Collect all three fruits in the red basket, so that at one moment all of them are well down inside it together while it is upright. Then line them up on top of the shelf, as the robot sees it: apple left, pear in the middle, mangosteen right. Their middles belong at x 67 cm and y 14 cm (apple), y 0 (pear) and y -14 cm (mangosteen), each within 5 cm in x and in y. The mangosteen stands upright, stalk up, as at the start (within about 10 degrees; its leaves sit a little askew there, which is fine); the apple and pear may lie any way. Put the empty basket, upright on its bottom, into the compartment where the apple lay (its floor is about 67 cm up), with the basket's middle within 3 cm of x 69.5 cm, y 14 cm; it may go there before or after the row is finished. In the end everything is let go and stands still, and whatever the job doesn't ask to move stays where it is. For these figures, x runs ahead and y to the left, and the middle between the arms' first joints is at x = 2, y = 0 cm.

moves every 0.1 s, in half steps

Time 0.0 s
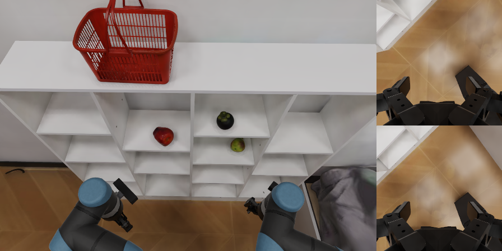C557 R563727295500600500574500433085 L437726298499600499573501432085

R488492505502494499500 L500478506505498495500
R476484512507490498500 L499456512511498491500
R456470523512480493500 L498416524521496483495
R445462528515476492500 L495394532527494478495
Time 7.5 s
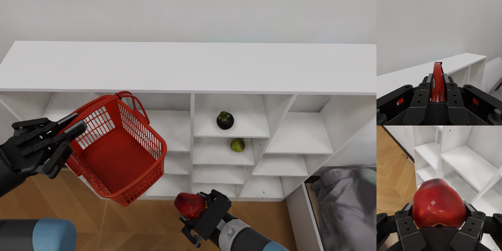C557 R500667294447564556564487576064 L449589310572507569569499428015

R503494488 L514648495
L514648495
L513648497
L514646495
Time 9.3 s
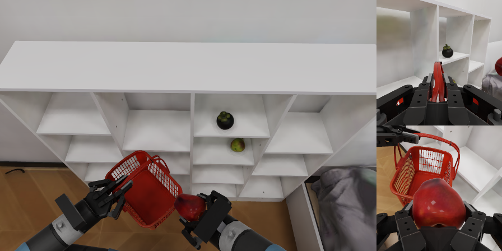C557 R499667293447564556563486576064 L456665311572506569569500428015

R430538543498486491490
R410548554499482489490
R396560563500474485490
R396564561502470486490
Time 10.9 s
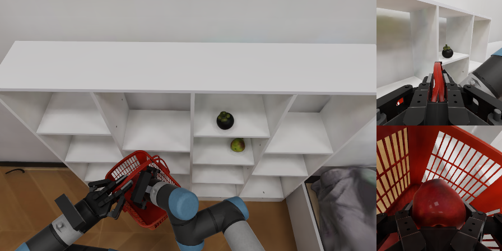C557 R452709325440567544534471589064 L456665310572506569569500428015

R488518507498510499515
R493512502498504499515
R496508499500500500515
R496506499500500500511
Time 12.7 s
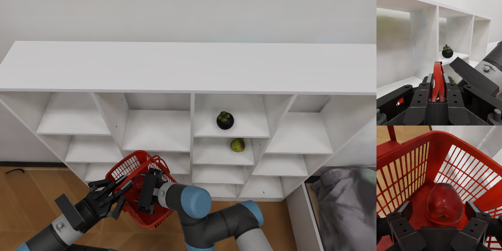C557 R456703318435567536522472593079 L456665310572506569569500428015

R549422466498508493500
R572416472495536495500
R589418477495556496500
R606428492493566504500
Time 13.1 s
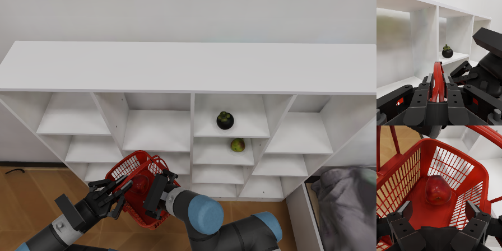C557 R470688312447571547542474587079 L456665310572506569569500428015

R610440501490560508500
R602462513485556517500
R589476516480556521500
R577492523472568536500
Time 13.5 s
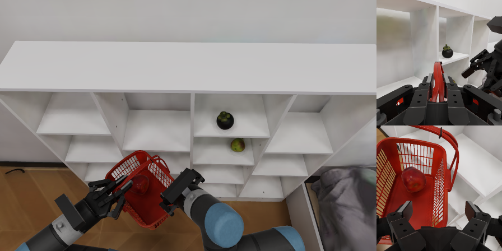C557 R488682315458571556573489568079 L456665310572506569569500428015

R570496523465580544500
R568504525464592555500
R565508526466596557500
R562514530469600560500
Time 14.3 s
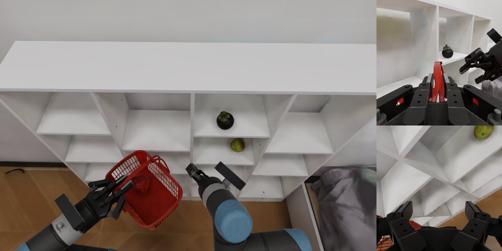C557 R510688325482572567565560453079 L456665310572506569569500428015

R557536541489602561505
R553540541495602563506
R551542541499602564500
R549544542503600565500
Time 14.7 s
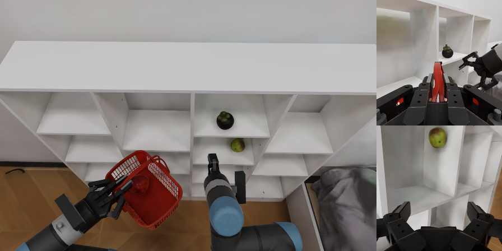C557 R518694332497570571506571430085 L456665310572506569569500428015

R548544544507598566500
R545544548511598565500
R545544548515598566500
R543544549519598565500
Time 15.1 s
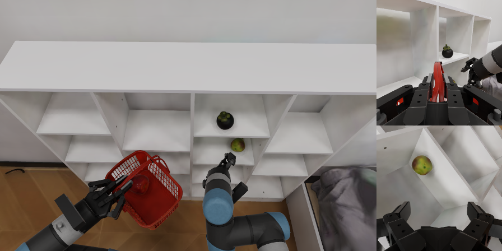C557 R527702340514568572437562453085 L456665310572506569569500428015

R543544549521598566500
R541546553526596563500
R543546555529594562500
R542548559529584545500
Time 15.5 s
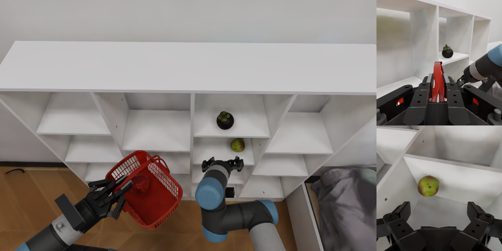C557 R535711350530566569406531512085 L456665310572506569569500428015

R543550564524574534500
R535542555515550514500
R528534543509534507500
R513516522502514501500
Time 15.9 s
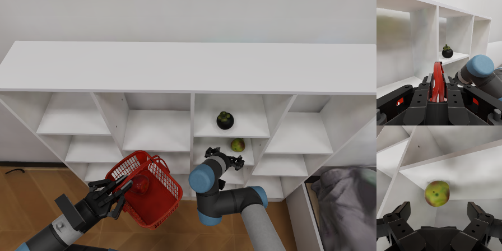C557 R542720360546564562414514549085 L456665310572506569569500428015

R506504510502506501500
R499496502
R501496502
R502496501
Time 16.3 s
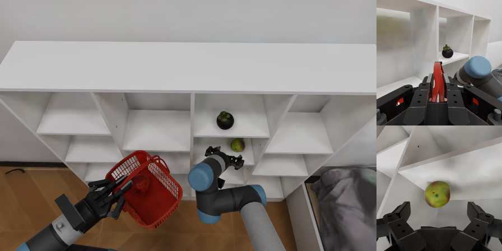C557 R542721361547564561415514550085 L456665310572506569569500428015

hold
R512510516495496505500
R525522530489490509500
R542542551483484516500
R550554561481482518500
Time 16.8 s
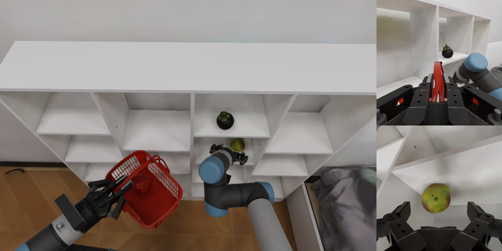C557 R545724365540569560412512545085 L456665310572506569569500428015

R546552560483486516500
R536544549489490511500
R525530532492494506500
R518524524495494505500
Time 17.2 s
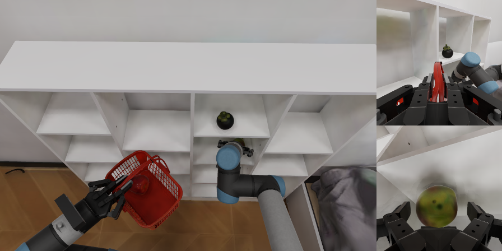C557 R553733375529577556407508537085 L456665310572506569569500428015

R511512513497496503460
R506508508499498502460
R503502503500500500460
R503502503500500500460
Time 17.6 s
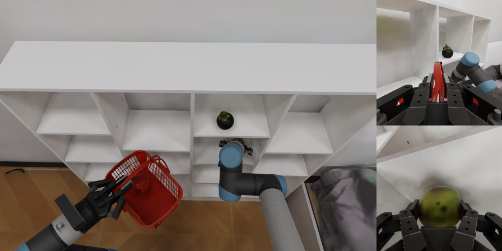C557 R553734376528578556407508536056 L456665310572506569569500428015

R502502501500500500460
R502502501500500500460
R502500501500500500460
R500500500498500499460
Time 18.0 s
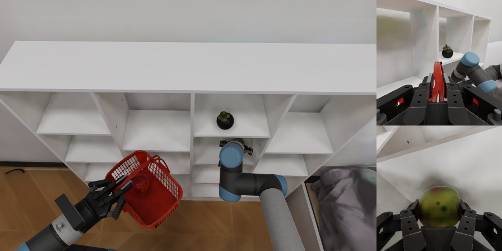C557 R554734376528578556407508535053 L456665310572506569569500428015

hold
hold
hold
hold
R493482488501496498490
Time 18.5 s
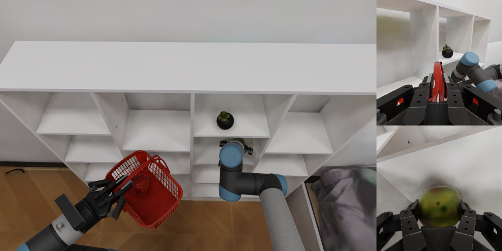C557 R554734376528578556407508535053 L456665310572506569569500428015

R485462477501490498490
R471438455501480496490
R461428439499472498490
R443418414492460498490
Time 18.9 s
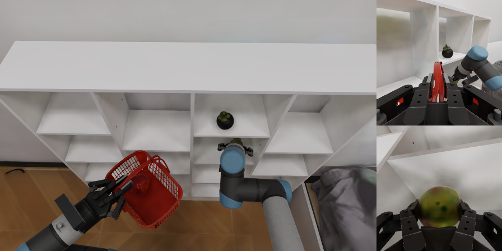C557 R548723368522578558403510522053 L456665310572506569569500428015

R430416400488454499490
R419410393486454498490
R415410394488456499490
R412404399487462501490
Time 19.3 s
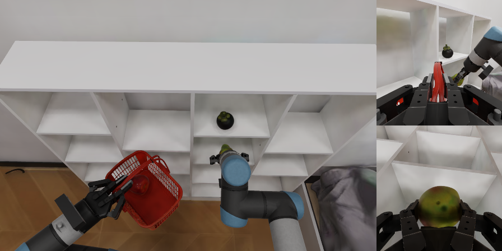C557 R534708349506583555401511493053 L456665310572506569569500428015

R409404400487464501490
R408398406489472501490
R405398410489474501490
R401398415491480502490
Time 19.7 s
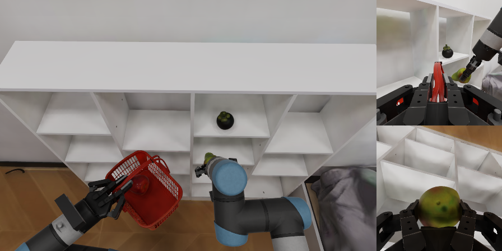C557 R520692334497587549403510477053 L456665310572506569569500428015

R399400416491482502490
R390412416494486500490
R386422417494488498490
R386454423493490496490
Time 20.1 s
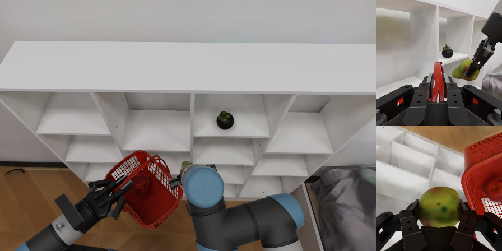C557 R500676319492590544406508467053 L456665310572506569569500428015

R395476430491492495490
R413512445488494492490
R431530456486498492490
R448568471481504486490
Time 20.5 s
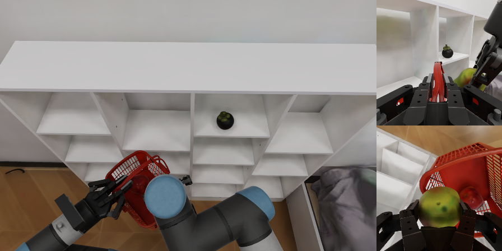C557 R482678308495593535408509463053 L456665310572506569569500428015

R454592479478508482490
R465612490479510480490
R476616496480510482490
R487600501485508486490
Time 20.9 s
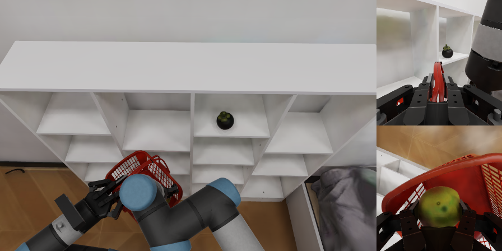C557 R476695307506597524407515466053 L456665310572506569569500428015

R493580502489506489490
R495554503494504492490
R498540501495502495490
R498520499499502498520
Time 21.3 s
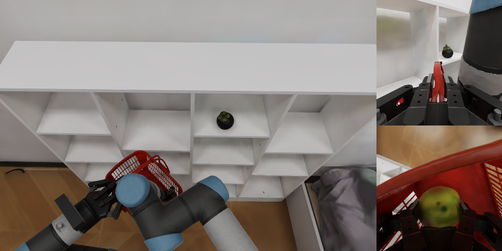C557 R475707307513598518407518468053 L456665310572506569569500428015

R501510498498500499520
R501504498500500500520
R501502498500500500515
hold
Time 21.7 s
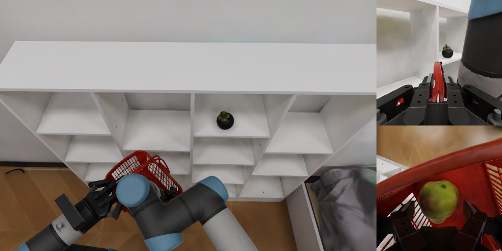C557 R475708307513598518407518468073 L456665310572506569569500428015

hold
hold
hold
R501478498504498501500
R501456496507498504500
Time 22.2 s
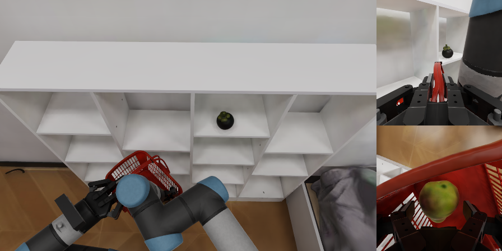C557 R475706307512597519407518468073 L456665310572506569569500428015

R505424497511500505500
R509406498514504504500
R521400508515510504500
R532406513517514505500
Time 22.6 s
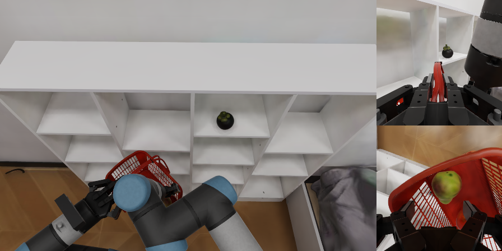C557 R477692307511596526406518471073 L456665310572506569569500428015

R548420528517516507500
R561430535519518507500
R556450536513494499500
R546464529507470489500
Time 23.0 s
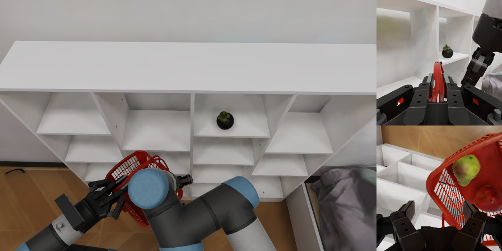C557 R487679313510593535405519477073 L456665310572506569569500428015

R538476527499436473500
R538478529499422466500
R541476532497404458500
R545476533498398456500
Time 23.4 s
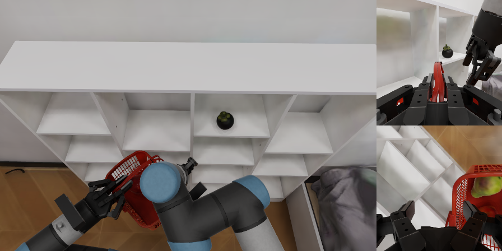C557 R493676317511592539428534439073 L456665310572506569569500428015

R548478536497394451505
R548478536495396449505
R546480537494398446507
R546480537494398445500
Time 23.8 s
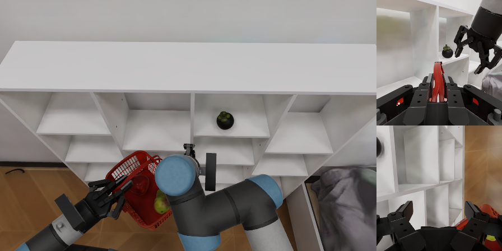C557 R501673324512589543495544410077 L456665310572506569569500428015

R547482540494400445500
R547484542493400442500
R545486541491406442500
R542488543492408440500
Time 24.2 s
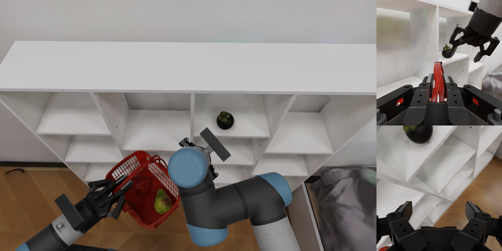C557 R510669332515586549570525433079 L456665310572506569569500428015

R538490542491424448500
R535492541493438457500
R541494553499476473500
R550496568508500486500
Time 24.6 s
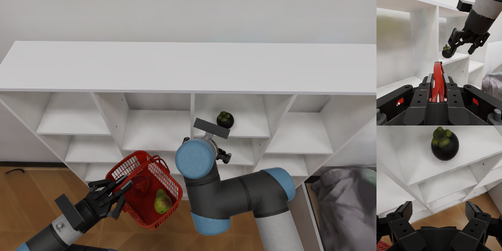C557 R517668340520583552591503459079 L456665310572506569569500428015

R546498567511518497500
R535500553510518501500
R517500528506514502500
R509500513502506501500
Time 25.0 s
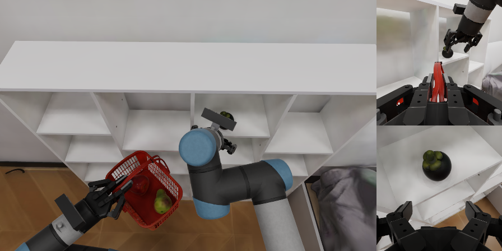C557 R522668348526580554587505451079 L456665310572506569569500428015

R503500503
R503500505
R503500505
R501500504
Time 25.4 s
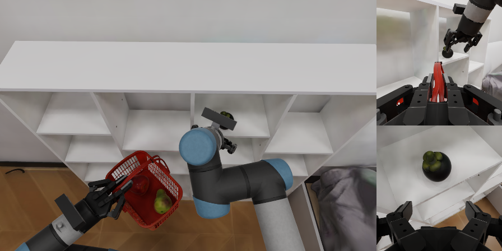C557 R522668348526580554587505451079 L456665310572506569569500428015

hold
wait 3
R513508520502504499500
R524518540507506498500
R538528564507510498500
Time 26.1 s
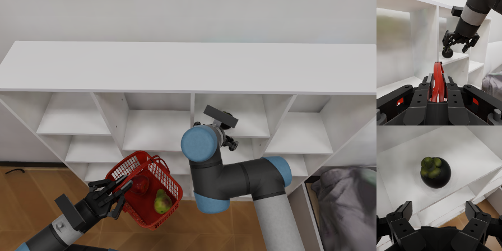C557 R525669353528578555586506449079 L456665310572506569569500428015

R541534576504512499500
R538530575500514500500
R530524566496514501500
R518514548494510500500
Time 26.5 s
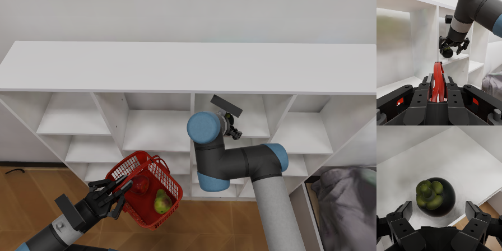C557 R531674364532578554582506443079 L456665310572506569569500428015

R515510537494508500500
R507504519498504501460
R506502510499502502460
R501502502500500500460
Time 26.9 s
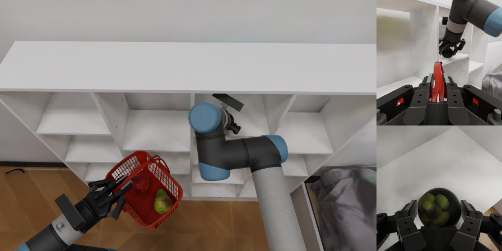C557 R532675369532580550580505440060 L456665310572506569569500428015

R502500501500500500460
R500500500500500500460
R500500500500500500460
R500500500500500500460
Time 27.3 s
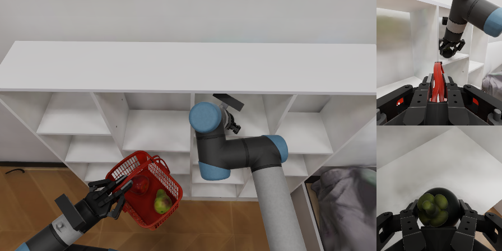C557 R533675369533580550580505440055 L456665310572506569569500428015

R500500500500500500460
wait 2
R496488484503494490490
R494476469505488481490
R484472444506476471490
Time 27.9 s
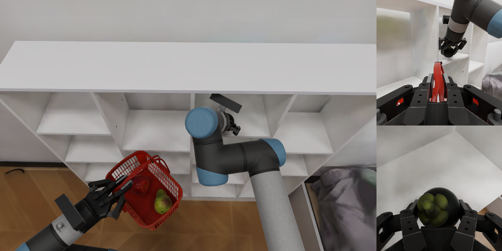C557 R532673366536576553583500444055 L456665310572506569569500428015

R478476430506468471490
R454486404501452482490
R437490389495440496490
R412496381490426508490
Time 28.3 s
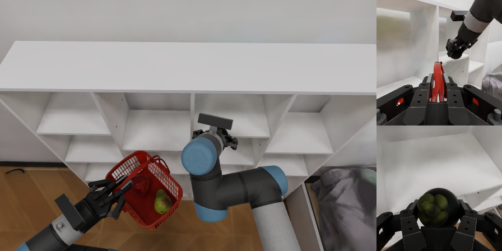C557 R523671349524574563596492473055 L456665310572506569569500428015

R400500381489422509490
R388504388489418509490
R385508392490418508490
R376512400490416506490
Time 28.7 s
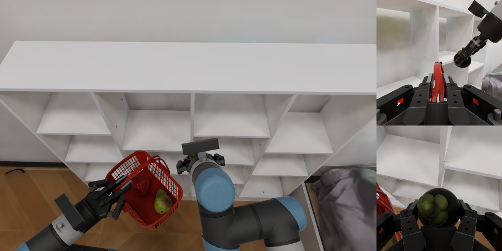C557 R505672331491578561598497518055 L456665310572506569569500428015

R373518403492418506490
R373532418494422507490
R377546427496426507490
R389568443496434507490
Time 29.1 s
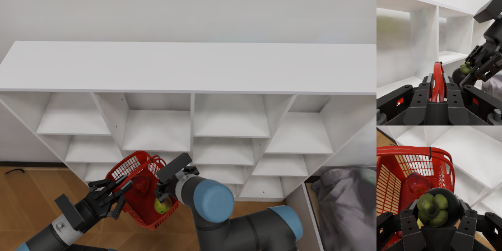C557 R483677316460580546577502563055 L456665310572506569569500428015

R397582453495438509490
R411596469495448509490
R417600477496454507490
R441598488491466502490
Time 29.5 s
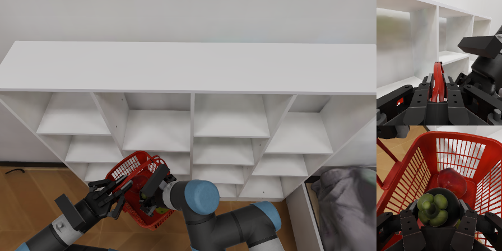C557 R464695309443578524548508587055 L456665310572506569569500428015

R460592495488472497490
R479578502488482492490
R485566502491486489490
R491548502492490490490
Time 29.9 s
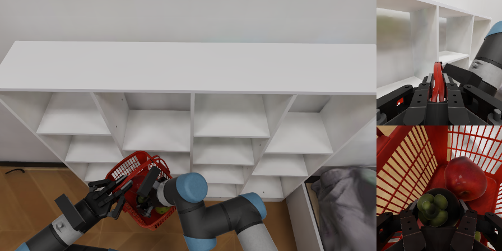C557 R460709310444582512538512592055 L456665310572506569569500428015

R496536501492492490490
R498520501495496495514
R498510499499498498513
R498502499500500500513
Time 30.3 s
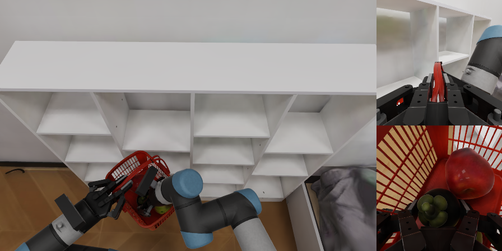C557 R459712310447584509536513592063 L456665310572506569569500428015

R498502499500500500509
hold
hold
hold
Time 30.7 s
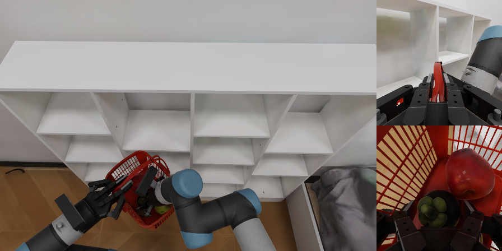C557 R459712310447584509536513592067 L456665310572506569569500428015

hold
R501502498500500500460
R503504497500500500460
R503502497500500500460
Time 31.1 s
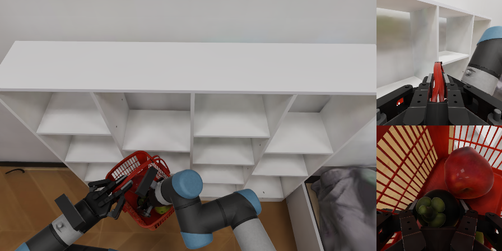C557 R459713310447584509536513592055 L456665310572506569569500428015

R502500499500500500460
R502498501500500500460
R502498501500500500460
R502480499505502504460
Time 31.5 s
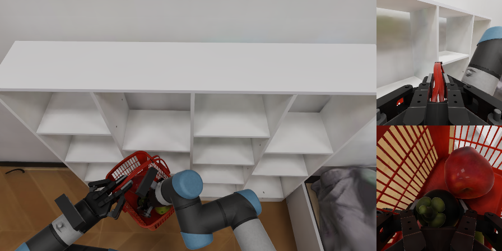C557 R459713309447584509536513592054 L456665310572506569569500428015

R502462499508504508490
R507438496513508512490
R511430497513512512490
R530412498514518510490
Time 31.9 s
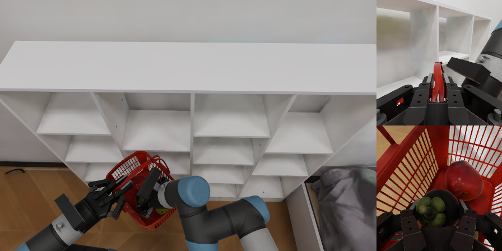C557 R460704309443580516539509592054 L456665310572506569569500428015

R545402502510522509490
R572390511505526504490
R584386519501530498490
R598380529499536498490
